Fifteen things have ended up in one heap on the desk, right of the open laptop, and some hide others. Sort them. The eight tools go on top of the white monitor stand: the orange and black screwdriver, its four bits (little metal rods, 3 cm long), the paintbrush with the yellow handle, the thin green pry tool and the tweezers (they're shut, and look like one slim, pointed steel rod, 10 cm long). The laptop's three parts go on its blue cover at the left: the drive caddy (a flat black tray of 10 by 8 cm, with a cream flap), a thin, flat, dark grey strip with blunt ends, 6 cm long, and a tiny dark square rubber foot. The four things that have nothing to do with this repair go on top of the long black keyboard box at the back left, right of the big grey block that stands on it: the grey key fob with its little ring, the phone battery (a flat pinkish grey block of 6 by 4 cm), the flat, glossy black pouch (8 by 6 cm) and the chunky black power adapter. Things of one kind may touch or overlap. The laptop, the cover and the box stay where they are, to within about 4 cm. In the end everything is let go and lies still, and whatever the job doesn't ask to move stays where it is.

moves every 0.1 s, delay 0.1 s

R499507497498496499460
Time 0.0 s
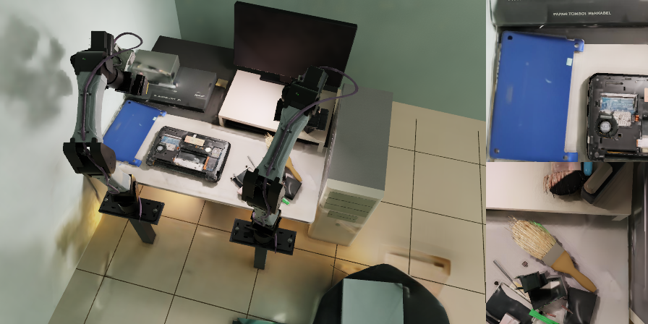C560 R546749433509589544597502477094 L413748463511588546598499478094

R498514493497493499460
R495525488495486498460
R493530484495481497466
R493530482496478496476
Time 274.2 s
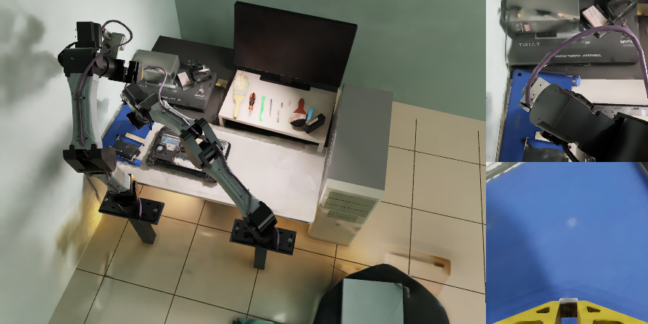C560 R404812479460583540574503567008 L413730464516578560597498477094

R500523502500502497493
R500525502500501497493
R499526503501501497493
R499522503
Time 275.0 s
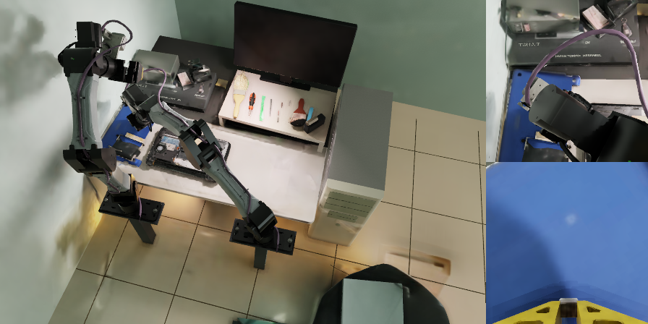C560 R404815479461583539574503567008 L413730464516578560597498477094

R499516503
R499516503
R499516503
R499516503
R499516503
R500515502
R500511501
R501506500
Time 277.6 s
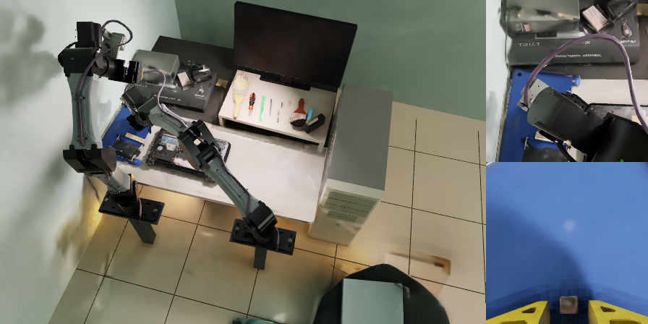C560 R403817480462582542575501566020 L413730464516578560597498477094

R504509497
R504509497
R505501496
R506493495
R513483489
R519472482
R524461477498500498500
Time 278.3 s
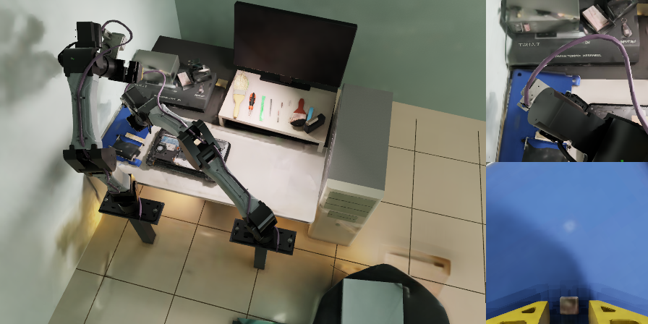C560 R404818479462582542575501566020 L413730464516578560597498477094

R523449479
R518439483502500502540
R517433484503500503540
R515439486502500503540
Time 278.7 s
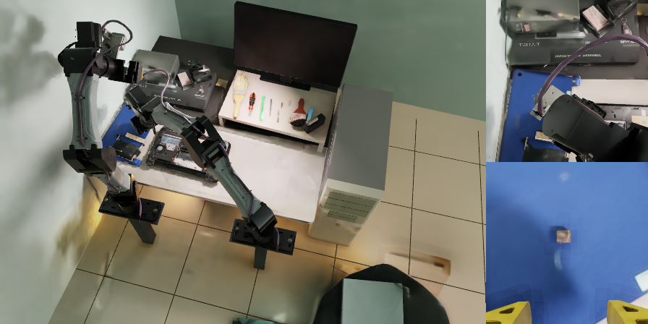C560 R410810473465585539575500566049 L413730464516578560597498477094

R514448486502500502535
R511464489501500501526
R510477491500500500509
R507483493
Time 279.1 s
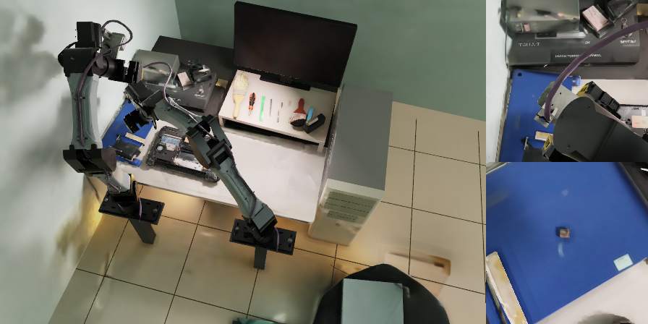C560 R412799471463583541575501566093 L413730464516578560597498477094

R506483494
R506482495
R505481495
R505481495
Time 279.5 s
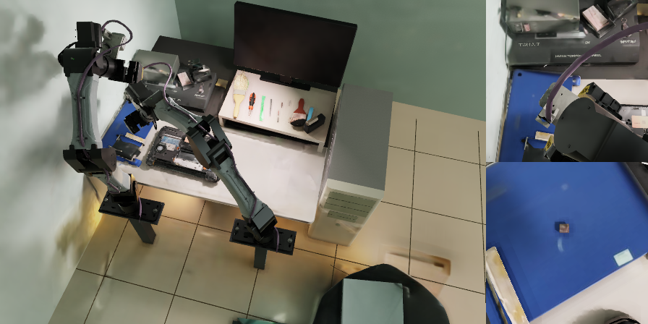C560 R413800470464584540575500566093 L413730464516578560597498477094

R505480496
R504480496
R504479496
R504479496
R504479496
R504479496
R504479496
R504479496
R503480497
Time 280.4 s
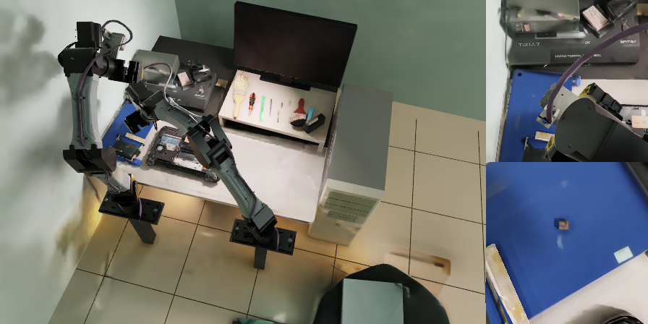C560 R413799470464584540575500566093 L413730464516578560597498477094

R502484498
R501492499
hold
R501502499
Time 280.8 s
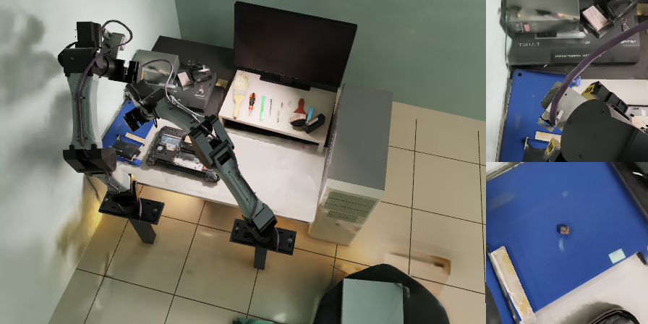C560 R414794470462583542575501566093 L413730464516578560597498477094

R501502499
R501502499
hold
hold
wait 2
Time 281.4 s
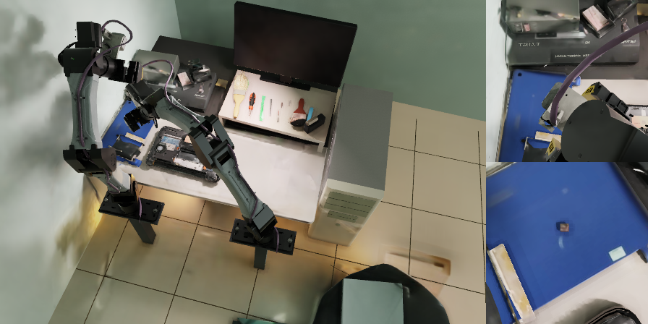C560 R414795469463583541575501566093 L413730464516578560597498477094

hold
hold
hold
hold
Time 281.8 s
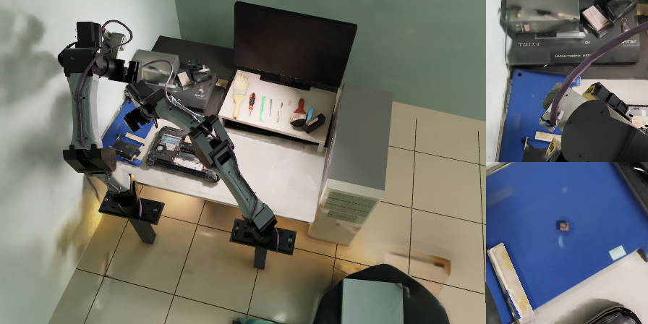C560 R414795469463583541575501566093 L413730464516578560597498477094

hold
hold
hold
hold
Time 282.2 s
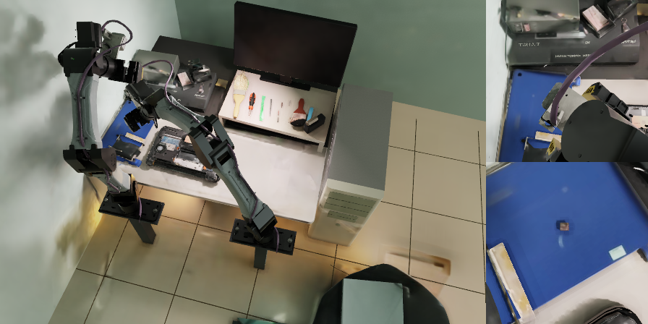C560 R414795469463583541575501566093 L413730464516578560597498477094

hold
hold
hold
hold
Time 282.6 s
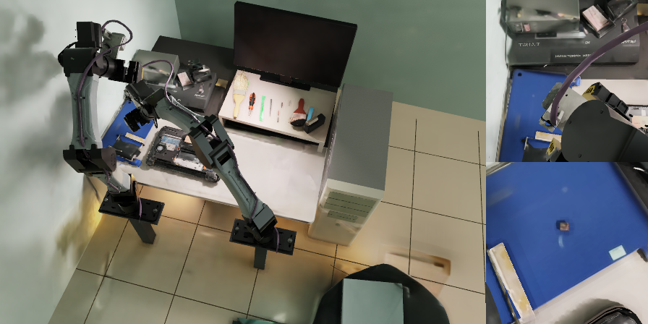C560 R414795469463583541575501566093 L413730464516578560597498477094

done
